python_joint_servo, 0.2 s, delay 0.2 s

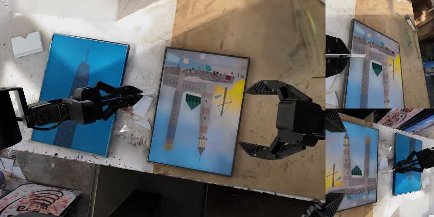R joints 42 -70 -6 -107 -15 -12 53, 226 -275 209, 2 67 -74, 100 -2 0, 103. L joints -10 43 -69 -98 1 5 -4, 258 -17 84, 34 -72 -60, -94 -22 -27, 5. Camera 188 -178 850, 5 11 -99, 14 -98 -10
right.servo_j([0.731, -1.229, -0.098, -1.871, -0.254, -0.214, 0.924])
right.gripper.move(0.103)
left.servo_j([-0.176, 0.757, -1.203, -1.713, 0.014, 0.094, -0.065])
left.gripper.move(0.005)

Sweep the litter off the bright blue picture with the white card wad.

left.servo_j([-0.312, 0.736, -1.237, -1.544, -0.015, -0.087, -0.244])
left.gripper.move(0.000)
